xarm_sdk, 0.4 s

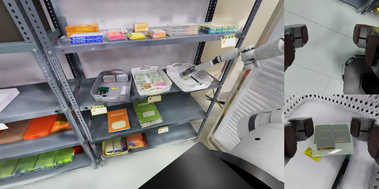R 662 -860 33, 76 13 -64, 14 -99 -3, 77. L 450 435 -68, 28 -2 -96, 1 -100 3, 102. Base. Head -33 38. Camera 46 -33 545, 67 -42 -61, -54 -84 -1
right.set_servo_cartesian([661.6, -860.1, 33.4, -177.2, -50.3, 6.1])
right.set_gripper_position(647)
left.set_servo_cartesian([450.4, 435.1, -68.0, 178.5, -16.4, 1.1])
left.set_gripper_position(850)
base.move(0.0, 0.0, 0.0)
head.move(-33.0, 38.0)

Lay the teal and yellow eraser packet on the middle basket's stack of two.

right.set_servo_cartesian([655.0, -861.2, 52.5, -177.1, -49.9, 6.1])
right.set_gripper_position(636)
left.set_servo_cartesian([450.5, 434.9, -68.0, 178.5, -16.4, 1.1])
base.move(0.2, -0.1, 0.0)
